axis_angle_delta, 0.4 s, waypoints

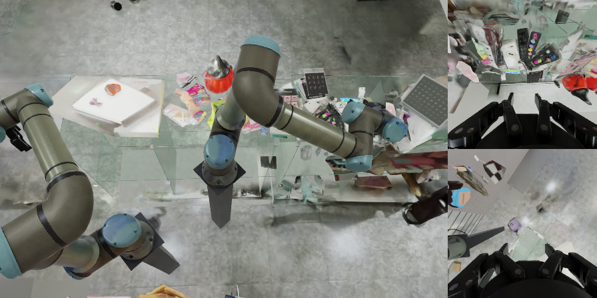R -475 -292 284, 0 0 -100, -100 8 0, 88. L 207 770 221, -58 48 -66, -66 -75 4, 53. Camera 395 -108 1390, -30 27 -91, 66 75 0

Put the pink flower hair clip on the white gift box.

right position: 0.0 0.0 0.0
left position: 15.2 7.4 -3.6; rotation: 0.82 0.58 0.00 9.0; gripper: 5.4
